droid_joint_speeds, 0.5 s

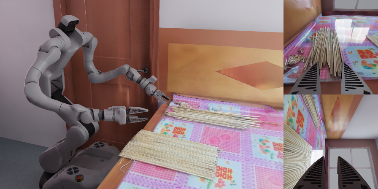R joints -58 -53 -19 -98 -44 4 -18, 643 -234 209, 92 39 0, 0 0 100, 39. L joints 58 4 -5 -123 -3 58 -4, 622 274 108, 84 0 -54, 0 -100 0, 70. Base. Camera 1124 -1558 847, -33 88 -34, 93 36 0

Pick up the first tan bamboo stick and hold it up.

[0.00, 0.00, 0.00, 0.00, 0.00, 0.00, 0.00, 0.66, 0.00, 0.00, 0.00, 0.00, 0.00, 0.00, 0.00, 0.42, 0.049, -0.011, 0.003]
